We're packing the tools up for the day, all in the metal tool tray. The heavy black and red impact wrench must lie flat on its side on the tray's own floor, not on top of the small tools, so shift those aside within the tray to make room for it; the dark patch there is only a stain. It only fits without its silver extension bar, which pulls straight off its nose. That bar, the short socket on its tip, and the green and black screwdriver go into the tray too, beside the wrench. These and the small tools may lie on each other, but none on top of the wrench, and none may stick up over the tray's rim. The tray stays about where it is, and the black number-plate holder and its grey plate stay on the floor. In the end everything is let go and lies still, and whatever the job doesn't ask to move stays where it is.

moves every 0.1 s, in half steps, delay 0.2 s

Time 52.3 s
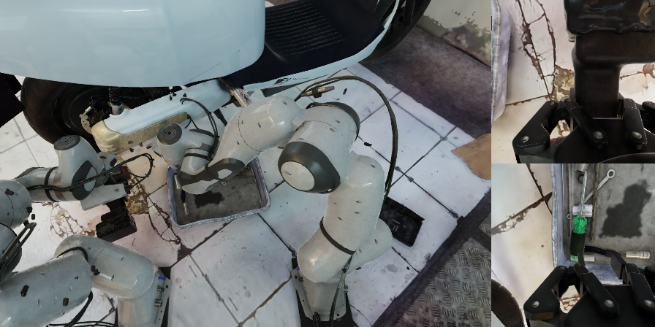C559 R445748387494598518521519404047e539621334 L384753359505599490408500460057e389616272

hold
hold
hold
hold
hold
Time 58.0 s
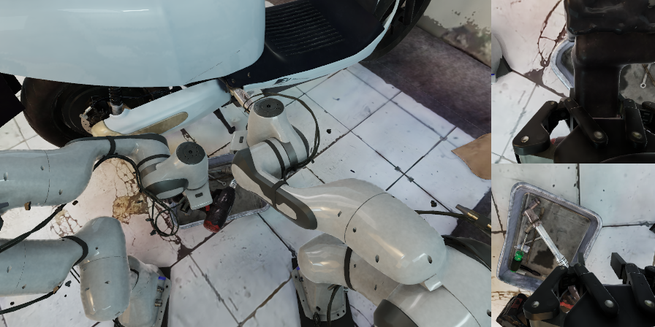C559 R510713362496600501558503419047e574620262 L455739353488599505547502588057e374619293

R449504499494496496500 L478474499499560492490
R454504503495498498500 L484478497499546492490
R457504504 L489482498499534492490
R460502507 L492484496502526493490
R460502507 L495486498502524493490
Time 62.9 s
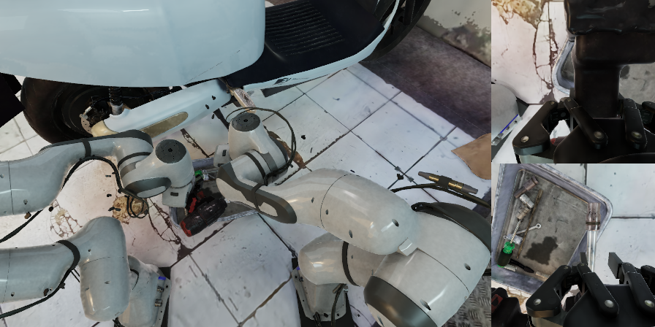C559 R500727359498600498562499422040e569614273 L450734354493599508579501561057e358630290

R478520499498500507500
R478514499498500507460 L497496499
R478510499500500506460 L497496499
R480510498499500504463 L497496497
R480510498499500504473 L497498497
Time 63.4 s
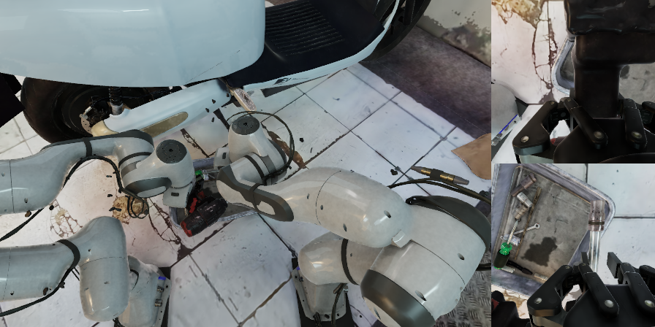C559 R500729359498600497563499422032e568614275 L451735354493599508579500561057e358630291

R484510497497500503482
R488510496497500503484
R492506496498500501484
R494504496498500501484 L505498502
R495500498 L507498502
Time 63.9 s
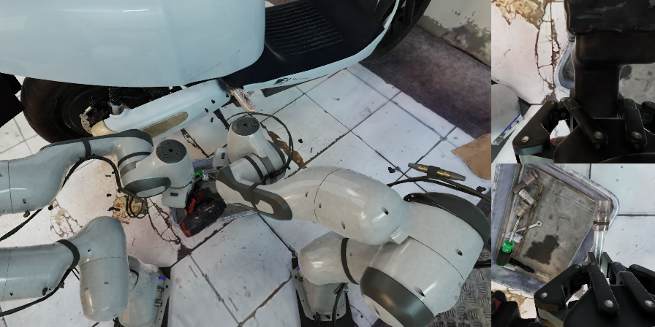C559 R498730359496600497563500422015e567613276 L449735354492599507579502562057e357631291

R495498498 L507498502
R495498498 L507498502
R495496498 L507498502
R501496502 L504498501
R504496507 L504498501
R515498514 L499498498
R524498521 L496498495e481518494
R533498527 L493500492e478522491
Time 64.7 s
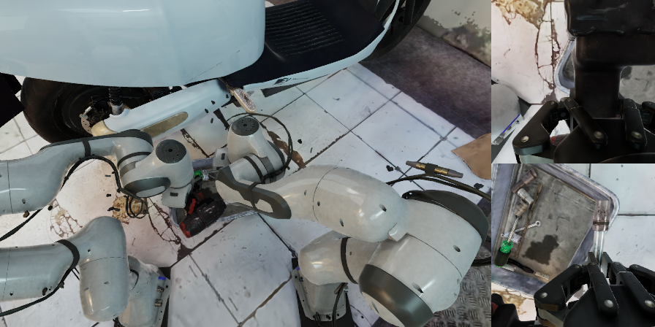C559 R498731359496600497563500422015e567613277 L450734354493599507579501562057e356632291

R541500533 L487502487
R548502536 L482506483
R556504540 L474510479
R562504544 L467514478496502508490
R567504549 L459520474495504510490
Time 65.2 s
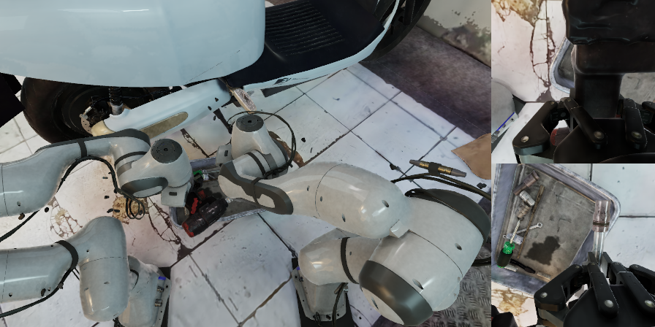C559 R499730361494600496563500422015e567613278 L452732355498600510578496563057e353635291

R591504555504504494490 L463526479496498512490e492508496
R614506562504506492490 L464534483494492515490e506494506
R639506566505510490490 L474544492493480515490
R634508558505510490490 L466546488490482520490
R650510556506514485490 L469554496487474524490
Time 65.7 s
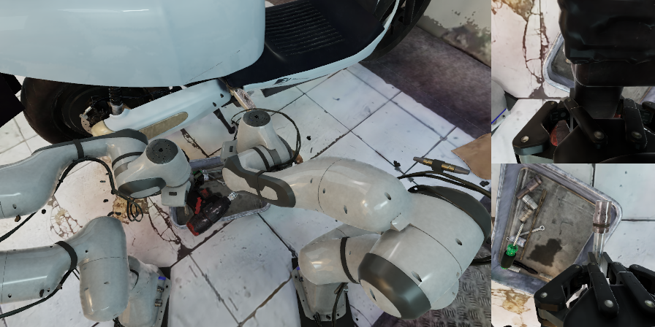C559 R502730364492600495563501422015e568612279 L455730355503599512575490565057e352636291

R637510548506514485490 L453552497488478527490
R640508545506514485490 L449554500487476530490
R653508545506516485490 L455556509487466530490
R640498539507514489490 L477552520489460523490
R613488533508510493490 L495542523489464518490e593432548
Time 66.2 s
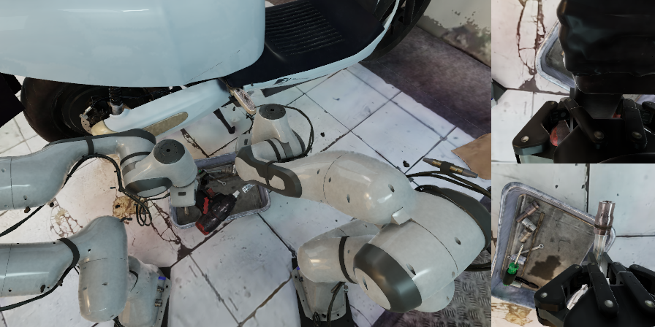C559 R518733372495600495558499419015e567612279 L458734356501600510565492575057e357631297

R609484534508508493490 L513542525491464516490e609430558
R612484536508508493490 L521544524491462516490
R604484532508508493490 L518544521491464516490
R610486532508508493490 L518548521491462518490
R613486533508508493490 L517550524493460517490
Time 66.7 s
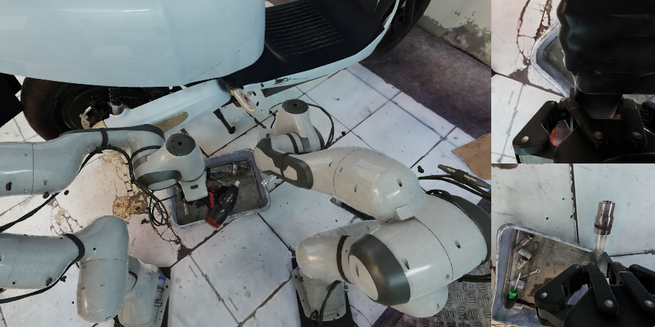C559 R532733377496600496553498415015e567612279 L462737360500600507548494587057e366625302

R605486529508508493490 L510548522493462517490
R598486528508508493490 L514552527493458517490
R591488524508506493490 L517556530493452517490
R572488518506504494490 L522560535493446517490
R554490511504502494490 L521560535496446518490
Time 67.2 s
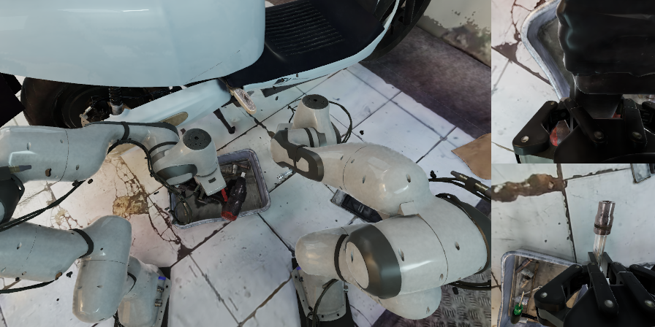C559 R547733382497600498548499412015e566612279 L472741364500600503524497597057e384617308

R541490507504500494490 L505554532496458520490
R534490505504500494490 L496550531498464520490
R534490505504500494490 L489546529498468520490
R534490505504500494490 L484542529498468518490
R529490505504500494490 L479538526498472518490
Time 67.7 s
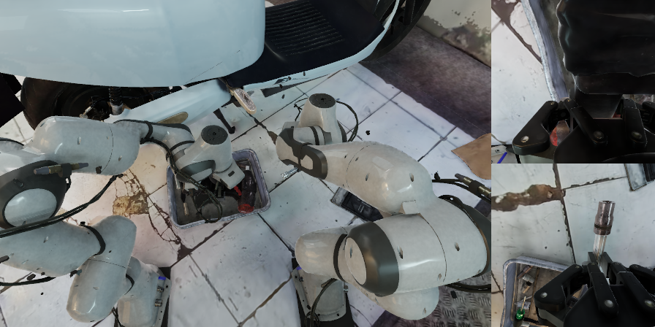C559 R550733383498600498547499412015e566612279 L481746367499600501499499600057e403613311

R520490502 L475536526497474516490
R509492501 L472534524499476515490
R501494497 L470534523499478515490
R499498496 L470534523499478515490
R498500494 L470532523497480516490
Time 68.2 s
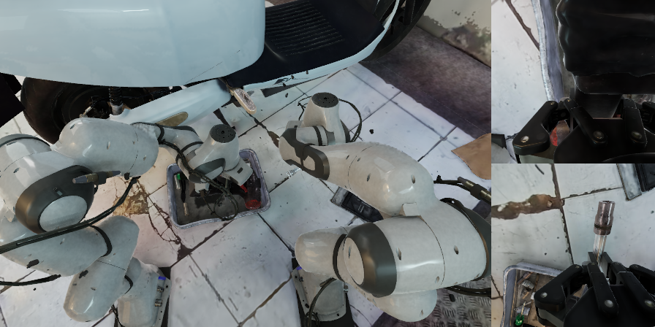C559 R554732384500600500547500412015e566612278 L485748369498600499488500599057e413612310

R499502496 L463528521499484515490
L459526523499488515490
L454524520499492515490
L453522518498492513490
L451520517498492513490
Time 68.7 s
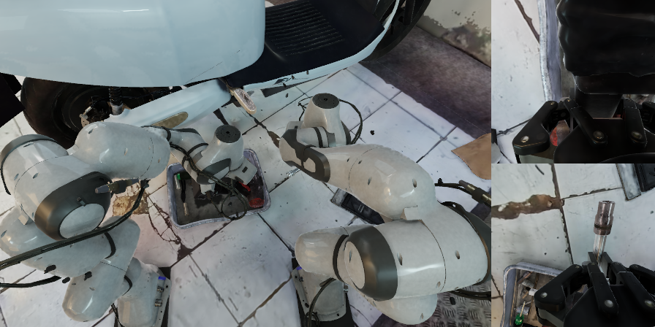C559 R554732383500600501547500412015e566613277 L487750370497600499482500598057e420612308

L453520516498492511490
L456518513498494511490
L467514507497496510490
L480508498496500508490
L492502496
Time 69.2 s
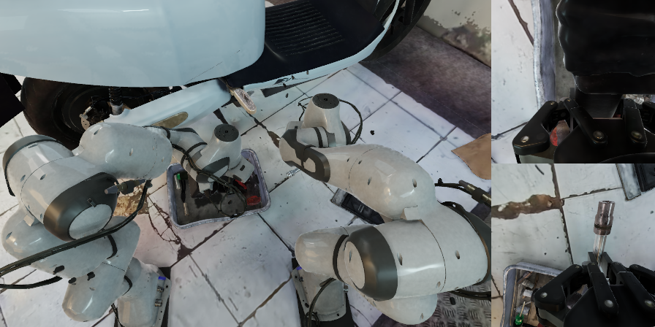C559 R554732383500600500547500412015e566613277 L483751372494600500478499598057e422612308

hold
L504496499
L506494498
L504496499
L503498497
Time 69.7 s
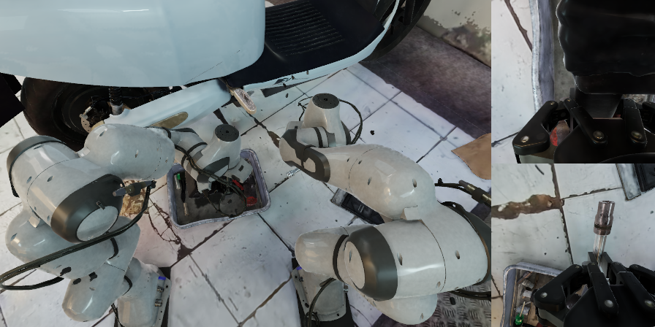C559 R554732383500600500547500412015e566613277 L481752372491600498478500598057e424612307

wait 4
L500500500501500496490
L500500500501500491490
L502502499502500487490
L503504501504500480490
L504506499506500475490
L502506499505500473490
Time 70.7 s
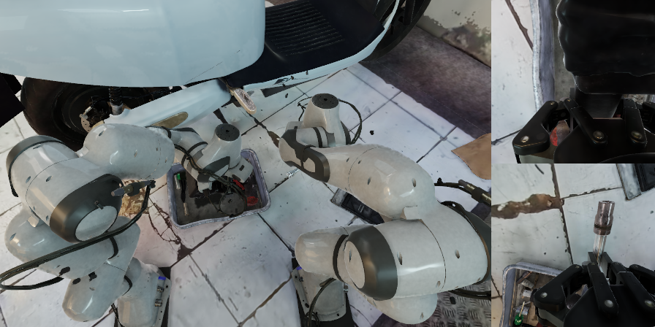C559 R554732383500600500547500412015e566613277 L482752372492600499478500598057e423612308

L501506497507500470490
L503504497507500470490
L505502496507502470490
L507502496507502470490
L509500495509502470490
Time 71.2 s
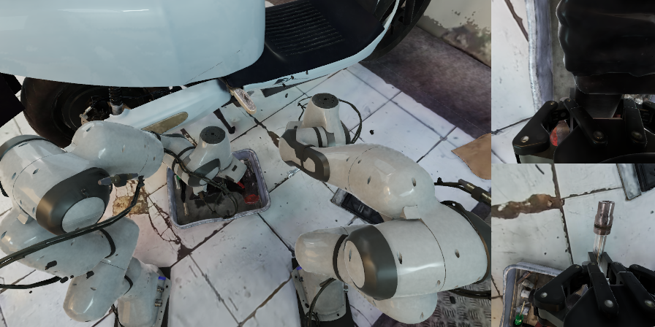C559 R554732384500600500547500412015e566613278 L482753373505600501477500597057e417612309

L511500496508502468490
L513500494508500468490
L514500493508500468490
L518498492508500468490
L521498493508500468490
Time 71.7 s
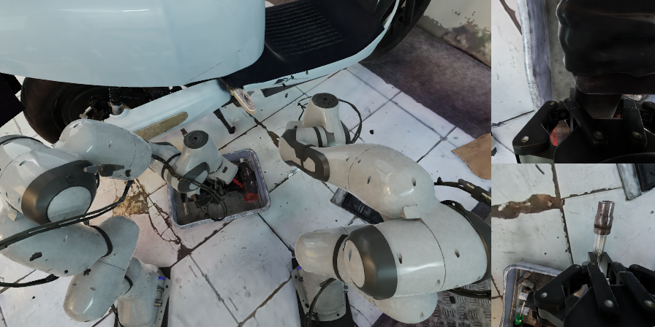C559 R554732384500600500547500412015e566613278 L481754374519598505477500597057e410612312

L523496494507500466490
L523496494509500465490
L522494497509500470490
L522492497509500471490
L520490497507498478490
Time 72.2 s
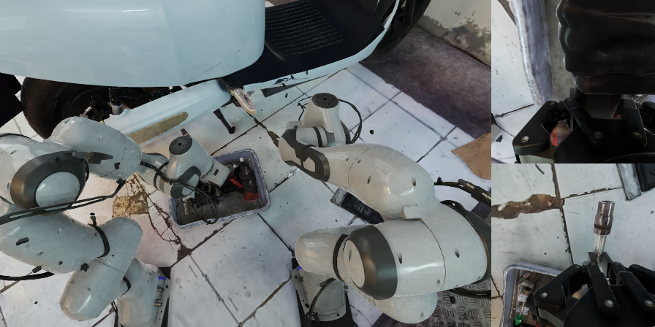C559 R554732384500600500547500412015e566613278 L482756373532595506478501597057e404614317

L522488501509498482490
L520486504508498487490
L521486505511498488490
L517488507509498490490
L511490509508498493490
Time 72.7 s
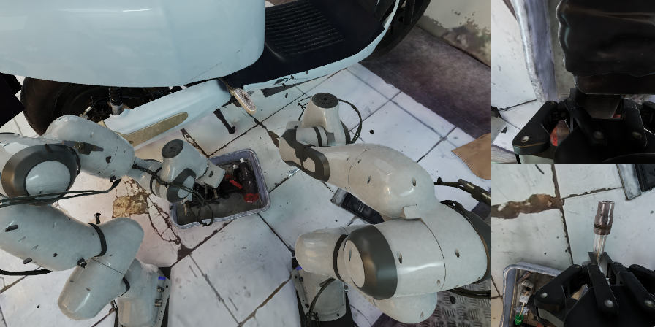C559 R554732384500600500547500412015e566613278 L483756372538592506478503597057e399616320

L505492509507498496490
L501492510
L501496508
L499498504
hold
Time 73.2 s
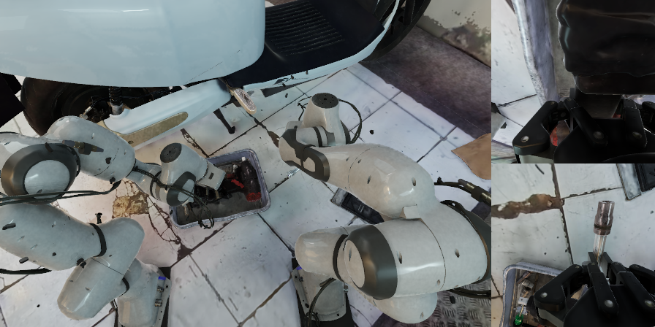C559 R554732384500600500547500412015e566613278 L485755372541591510477500597057e399616320

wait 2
L498506501
L498512501
L498524501
L500534500
L504540499
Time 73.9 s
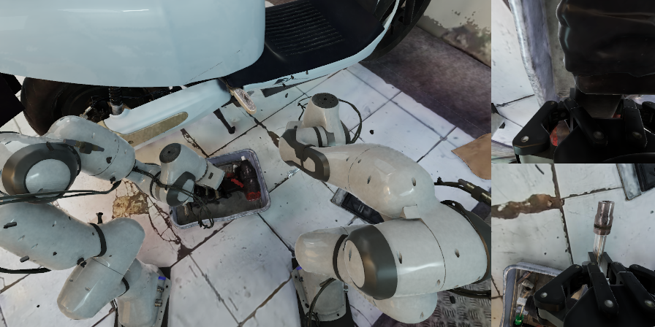C559 R554732384500600500547500412015e566613278 L484756373541591510476500597057e400617322

L506542498
L507540502
L508538506
L508536512
L508532516
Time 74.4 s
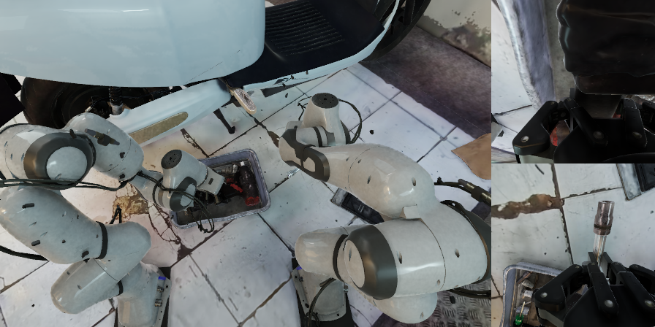C559 R554732384500600500547500412015e566613278 L483764371541591509477501597057e403619329

L509526520
L510522522
L510516522507502502490
L508510525507502502490
L508502525507500502490
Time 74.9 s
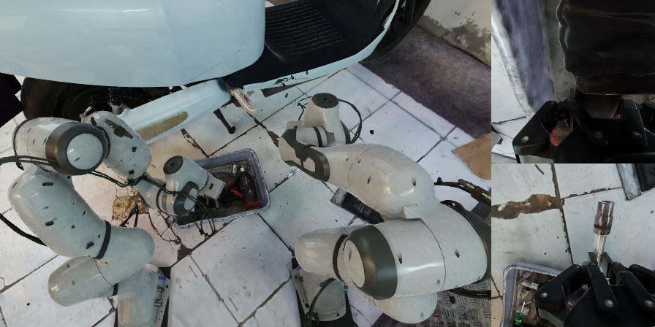C559 R554732384500600500547500412015e566613278 L483772370541591507477503597057e406624338

L507500521507502502490
L504504518507502502490
L501506516505502502490
L501510515
L500512513
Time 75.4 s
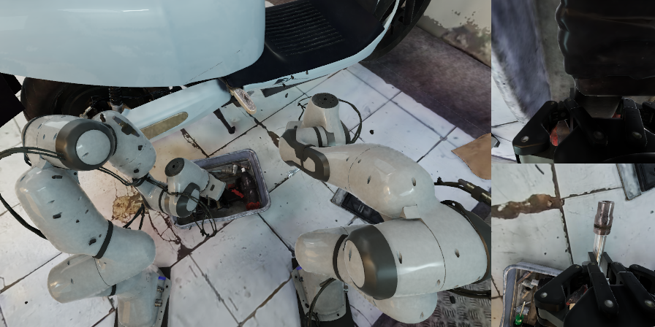C559 R554732384500600500547500412015e566613278 L484774371542590509477501597057e408626341

L498512511
L498510511
L497510510
L497510510
L497510510
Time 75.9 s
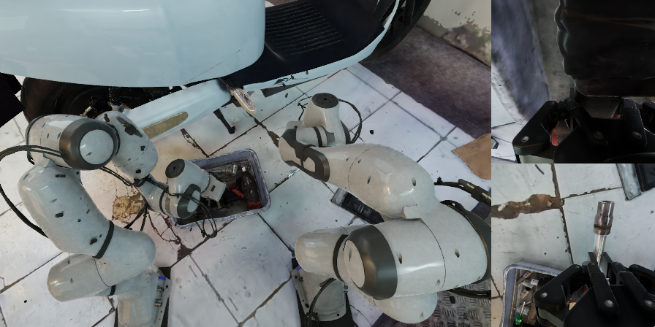C559 R554732384500600500547500412015e566613278 L485774372542590510477500597057e409627342

L497510510
L497510510
L497510510
L497510510
L497510510
L497510510
L497510510
L497510510
L497510510
L497510510
L497510510499500503520
L497510510499500503520
L497510510499500503520
L493512504498500505513
L491510499
L491506492
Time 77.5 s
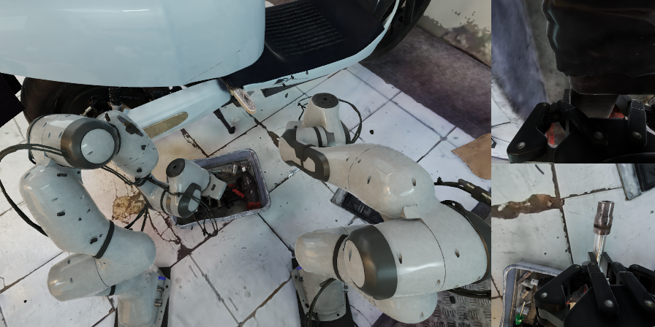C559 R554732384500600500547500412015e566613278 L485774373543590511477499597075e409627342

L491504492
L492502494
L492500496
L493498498
L494496500
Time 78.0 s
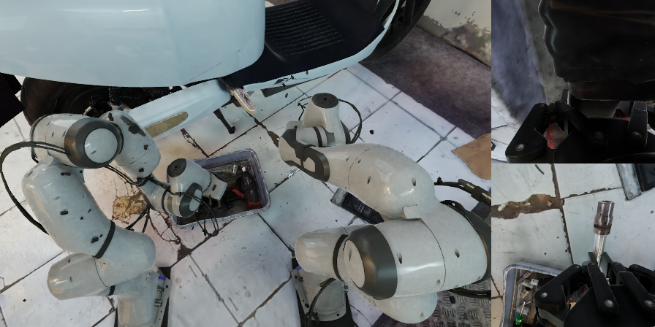C559 R554732384500600500547500412015e566613278 L485776373542590510477500597077e410628343

L494496502
L492484501
L487476498
L479458495
L471444491
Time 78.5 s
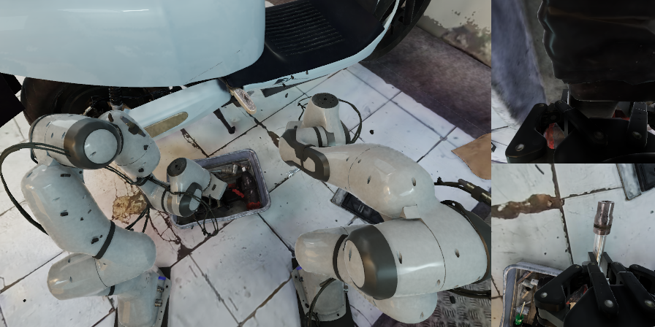C559 R554732384500600500547500412015e566613278 L485775373541591510477500597077e409626341

L466436486
L461436486
L460440482
L460444482
R484502495501502502490 L458446483
